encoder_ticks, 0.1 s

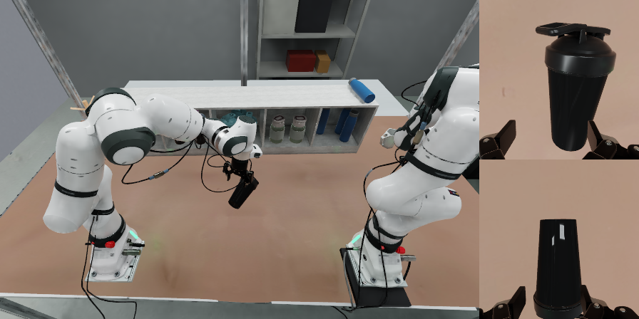R joints -9 4 -28 -145 -36 150 -6, 358 -848 126, -11 -34 -93, 3 -94 34, 67. L joints 86 -27 -146 -114 -19 127 -23, 267 36 106, -10 12 -99, -43 -90 -7, 85. Camera -441 -3 967, 71 2 -70, 2 -100 -1
1945,2090,1731,400,1642,3755,1983,67,3023,1737,392,746,1828,3489,1789,85

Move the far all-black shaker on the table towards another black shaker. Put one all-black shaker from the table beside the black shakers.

1940,2120,1732,422,1666,3772,1971,66,3041,1734,379,791,1798,3463,1840,85
